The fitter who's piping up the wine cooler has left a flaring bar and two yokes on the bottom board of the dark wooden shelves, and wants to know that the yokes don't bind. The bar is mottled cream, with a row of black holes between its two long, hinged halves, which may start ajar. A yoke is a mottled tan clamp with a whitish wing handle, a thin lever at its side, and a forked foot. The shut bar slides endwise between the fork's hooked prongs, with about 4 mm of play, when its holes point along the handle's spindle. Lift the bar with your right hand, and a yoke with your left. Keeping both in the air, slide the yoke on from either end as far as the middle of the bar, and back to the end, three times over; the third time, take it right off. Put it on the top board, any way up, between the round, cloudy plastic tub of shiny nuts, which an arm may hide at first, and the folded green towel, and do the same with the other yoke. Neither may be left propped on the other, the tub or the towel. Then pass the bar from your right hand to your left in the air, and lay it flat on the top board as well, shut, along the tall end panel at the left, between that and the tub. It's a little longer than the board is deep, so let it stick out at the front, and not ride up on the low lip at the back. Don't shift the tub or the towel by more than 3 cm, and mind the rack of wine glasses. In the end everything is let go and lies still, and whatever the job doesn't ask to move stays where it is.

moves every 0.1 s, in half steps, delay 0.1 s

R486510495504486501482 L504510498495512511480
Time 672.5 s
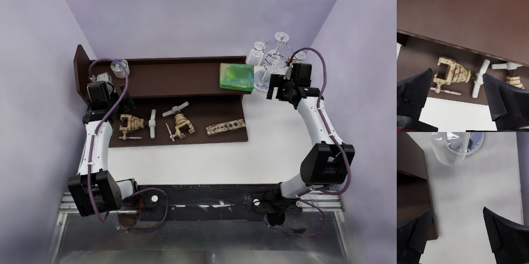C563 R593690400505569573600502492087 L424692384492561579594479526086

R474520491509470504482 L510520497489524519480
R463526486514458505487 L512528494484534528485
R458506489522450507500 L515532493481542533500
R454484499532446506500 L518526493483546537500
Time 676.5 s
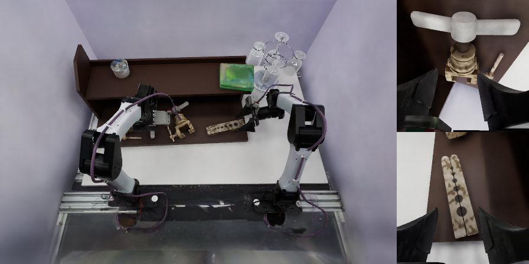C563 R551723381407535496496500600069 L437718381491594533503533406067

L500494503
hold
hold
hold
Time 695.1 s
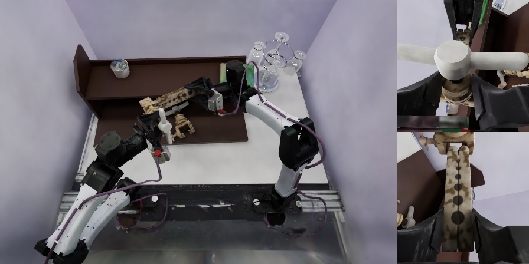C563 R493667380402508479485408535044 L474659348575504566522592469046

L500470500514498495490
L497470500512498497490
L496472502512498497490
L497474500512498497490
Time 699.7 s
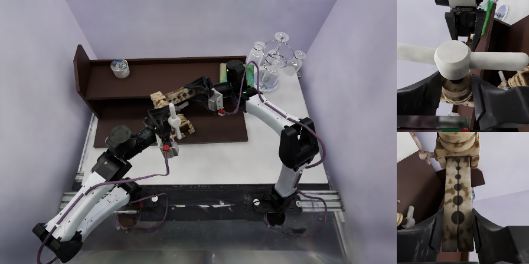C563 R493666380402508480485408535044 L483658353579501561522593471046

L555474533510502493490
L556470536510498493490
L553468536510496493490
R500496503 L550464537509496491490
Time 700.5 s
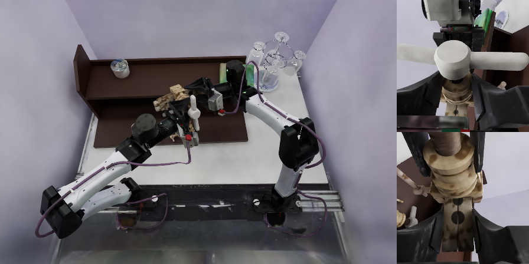C563 R493667380403509480484409537044 L499660363580501559520594471046

R499494502 L457462491505488494490
R500494500 L441462479505490494490
L426466466505492494490
L422474465505492496490
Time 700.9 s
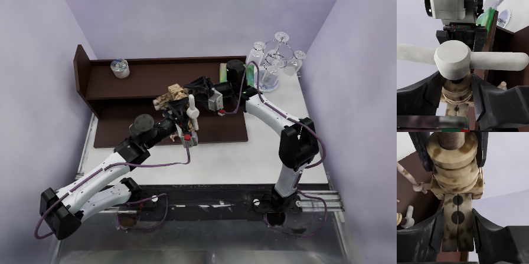C563 R493666380402508480486407534044 L496658362579499561522593472046

R501510498 L441486472503494500490
R502516497494500495490 L455494477
R502516497494500495490 L464496481
R502516497494500495490 L466496482
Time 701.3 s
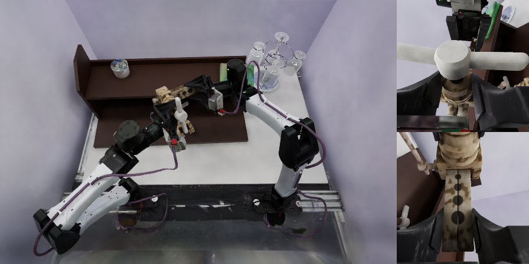C563 R493664381402507480487406532044 L487656357578498563524593473046

R502514497495500496490 L466494485
R501510498 L473490486
R501508498 L478488486506500499490
R501506498 L481486486507500498490
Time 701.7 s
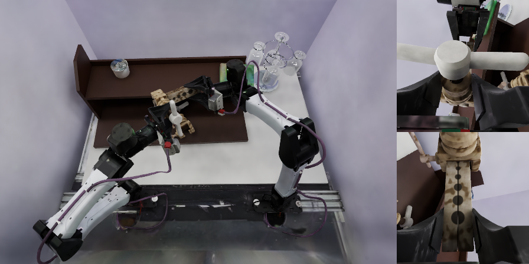C563 R493666380402508480485407534044 L483657355578499562524593471046

R501504498 L481484486508500499490
L482484484508500499490
L485484489508500499490
L489486495508500499490
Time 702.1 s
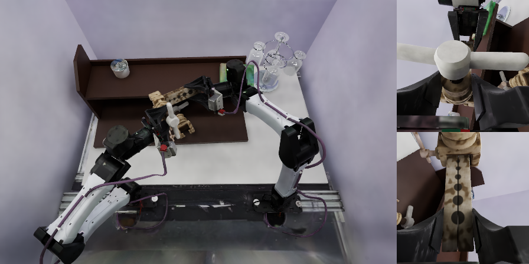C563 R493666380402508480485407534044 L481656352579499561524593471046

L493486500507498500490
L494486501507498500490
L494486501506498499490
L494484501507498500490
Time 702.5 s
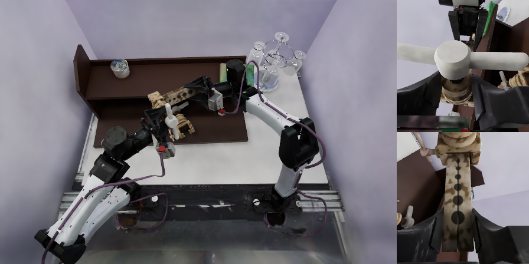C563 R493666380402508480485407534044 L480656352579498561524593471046

L494486501506498499490
L494484501507498498490
L494484501508496499490
L494482501508496499490
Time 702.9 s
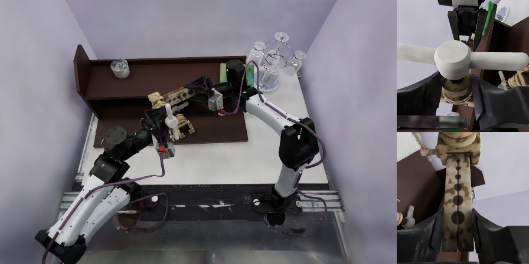C563 R493666380402509480485408535044 L480657352580499560524593470046

L496482499508498499490
L509482504510500497490
L522480507511502495490
L539480518511502495490
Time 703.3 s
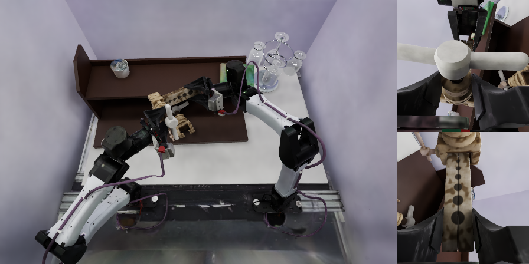C563 R493667380402509480485408535044 L480657352580499561523593470046

L552480531509502494490
L563478539510502493490
L565474543510500493490
R500496500 L564466542511498491490
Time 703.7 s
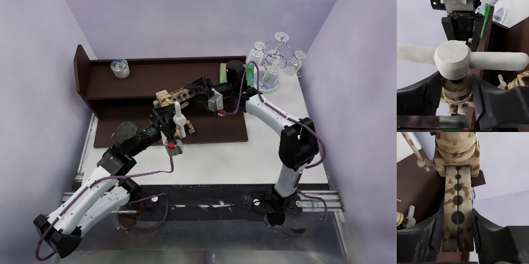C563 R493667380402509480484408535044 L488659356581501559520593470046

R500494500 L561464539510498490490
R500492500 L550460537508496489490
R498490499 L541460535508494489490
R498490499 L512460521505490489490
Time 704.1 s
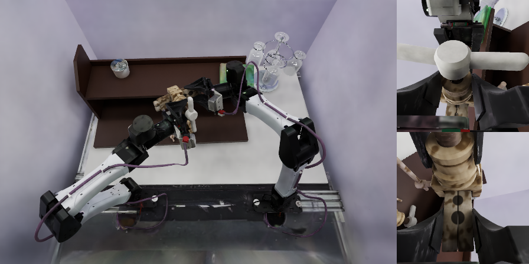C563 R493668380402509480484408536044 L497661362580502560519594471046

R498490499 L489458509505488489490
R500490497 L461458492505490489490
R500490497 L445458480505492489490
R500492497 L432462465504494491490
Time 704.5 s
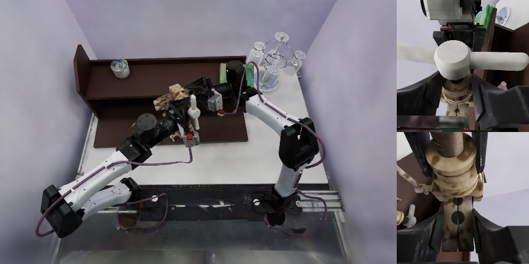C563 R493667381402509481485408535044 L497660363579502561519594472046

R499496494 L429470461506496492490
R499504494494498498490 L446480468505498494490
R498512496492498497490 L459490475504498495490
R500514497492498497490 L469494482
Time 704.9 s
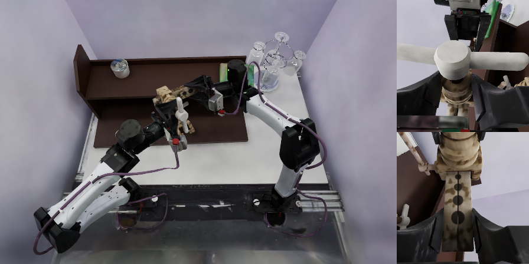C563 R493665381402508481487406532044 L487656358578499563523594473046

R498514499492498497490 L470494483
R498512499492498497490 L472492484
R498510499 L478492486
R497510500 L482490487505502496490
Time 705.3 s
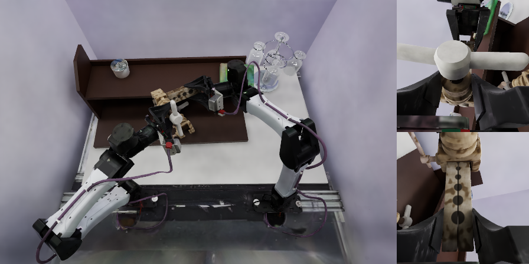C563 R493665380402508481486407533044 L483656355578499563523593473046

R497508500 L485488489505502496490
R498506503 L487488488506504495490
R498506503 L487486488506504495490
R498506503 L491486491506502495490
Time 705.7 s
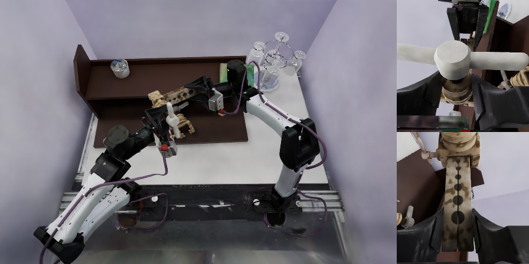C563 R493665380402508480485407535044 L480657353578499562523593472046

R498506503 L496488495505502496490
R498506503 L501488498505502496490
R498506503 L503490500505502496490
R498506503 L502488501505500496490
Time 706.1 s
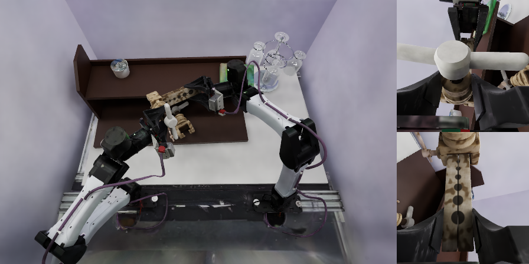C563 R493665380402508480485408535044 L479656352579499562523593472046

R498506503 L502488501505500496490
R499504504 L502488501505500496490
R499502504 L502486501506502495490
L500484500508502496490
L500482500508500496490
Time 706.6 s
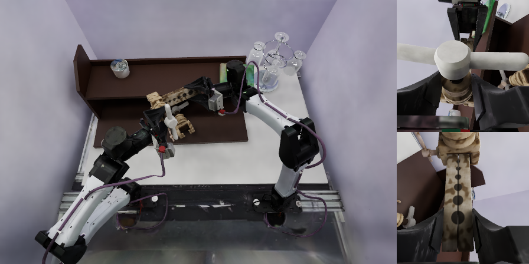C563 R493667380402508479485408536044 L479657352579500562523593471046

R500494500 L501478498509500494490
R500494500 L501478498509500494490
R500494500 L501478498509500494490
R502494501 L512476501508504493490
R502494501 L523476502505508494490
R500494500 L539476514505508494490
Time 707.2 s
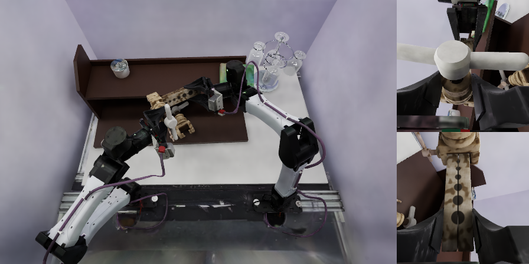C563 R493667380403508479484408536044 L479658352579500561523593471046

R500494500 L556476526505506494490
R502494501 L564472534506502492490
R502492501 L567468541507500490490
R500492503506502502490 L564466542507498490490
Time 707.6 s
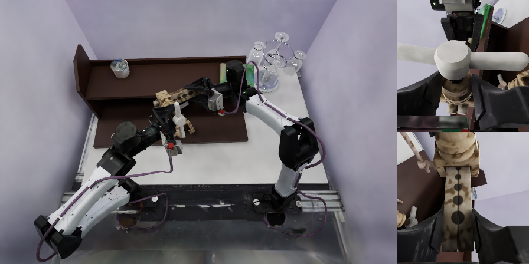C563 R493667380403509479484409537044 L488659356581501559520593470046

R500490503506502502490 L561462539507498490490
R500488503508502503490 L550462537505496489490
R499488502508500503490 L541460535504494491490
R500488500508500503490 L512460521504490491490
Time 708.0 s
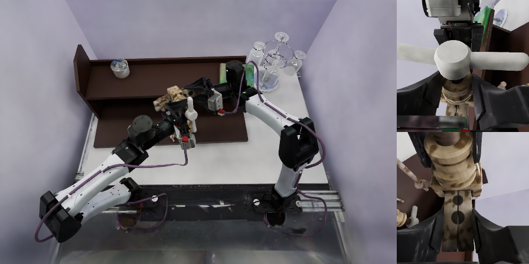C563 R493668380402509480484409538044 L497661362581502559519594471046

R498488499506500502490 L487462508503490492490
R500490497 L456462485504492491490
R500492497 L435462470504492491490
R500492497 L419464455503496492490
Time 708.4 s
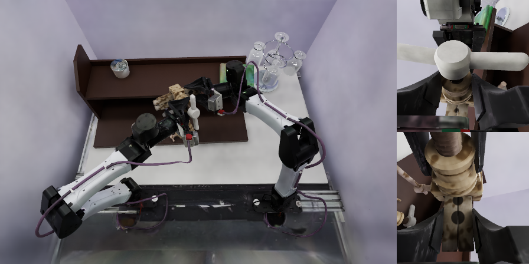C563 R493667381402509481485408535044 L497660363579502561520594471046

R501498496 L412474448503498492490
R502506494494498498490 L435484460
R502512494492498497490 L442492460
R503514492491498496490 L448494462
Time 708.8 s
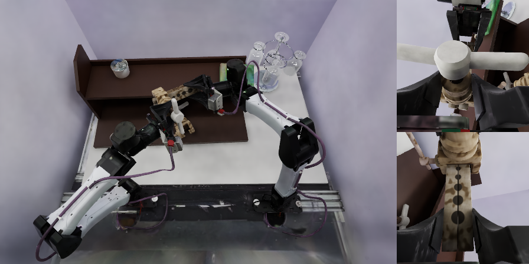C563 R492665381402508481486406532044 L483656356577498564524593473046

R503514492492498497490 L454494464
R502512494492498497490 L457494464
R502510494494498498490 L466492468
R502508494 L471492472501506498490
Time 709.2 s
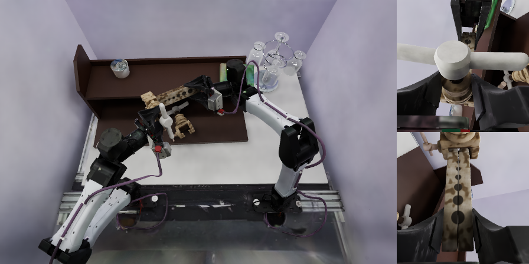C563 R493665381402508481486407533044 L474656351576498565525593473046

R502506494 L479492475501506498490
R501502496 L495500479497510500490
L504506481493514500490
L504506481491514499490
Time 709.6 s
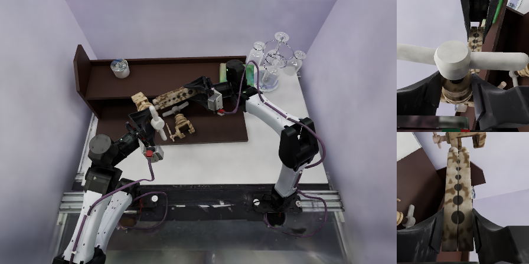C563 R493667381402509481484408536044 L469653348575494566526594478046

R501496498 L499506482491512499490
R500494500 L496504482492510497490
R500492500 L499504482492510497490
R500492500 L501504481491512496490
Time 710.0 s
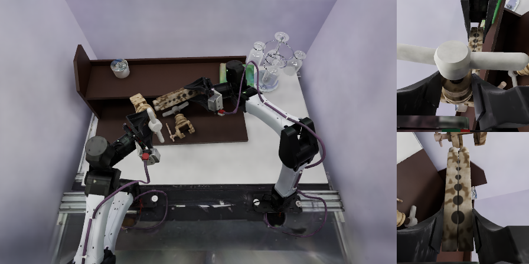C563 R493667380402509480484408537044 L467653347576494565525594478046

R500494500 L506506485491512496490
R500494500 L509510491488510496490
R500496500 L508510499488508496490
L507508500488506496490
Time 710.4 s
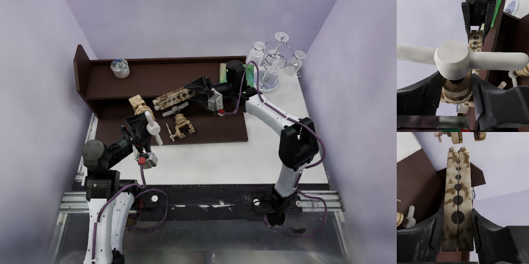C563 R493667380402509480485408535044 L467653344578493562525595479046

L503508502488504496490
L502508504488502496490
L501508506490502497490
L499506504492500497490
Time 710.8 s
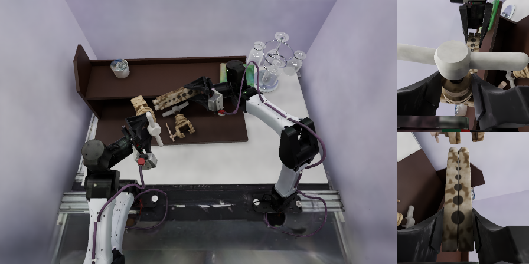C563 R493666380402508480485408535044 L468653344580494560525594476046

L499502502
hold
hold
hold
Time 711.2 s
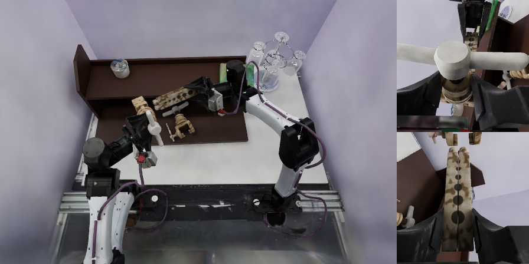C563 R493666380402508480485408535044 L468654344580495560526593473046

hold
L500496497
L500496497
L500494497
L500496500
